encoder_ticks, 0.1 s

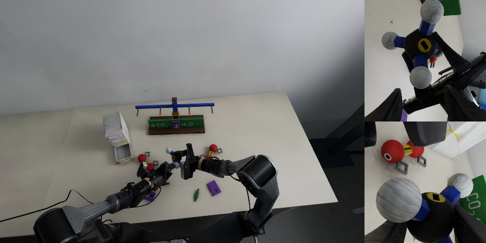R joints 33 105 -32 -32 -43 -39, 297 -13 106, 49 75 -44, 71 -4 71, 49. L joints -53 83 -25 -8 -20 -86, 226 23 148, 57 -63 -53, 34 -41 85, 45. Camera -87 -25 983, 56 -3 -83, -9 -100 -3
2419,3237,1683,1684,1558,1609,49,1442,2993,1761,1952,1822,1067,45

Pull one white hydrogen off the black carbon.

2419,3237,1683,1685,1558,1609,5,1437,3018,1755,1933,1800,1081,44
